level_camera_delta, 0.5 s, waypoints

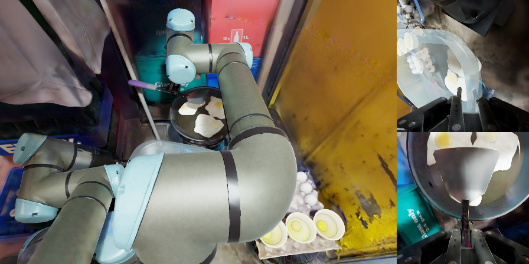R -92 622 592, -14 98 10, -33 5 -94, 14. L -208 672 286, 60 78 16, -80 57 18, 20. Camera 1005, 0 84 54, 100 0 0

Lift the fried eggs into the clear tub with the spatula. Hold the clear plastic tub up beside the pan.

R488499499500506500486 L509501500500502500480
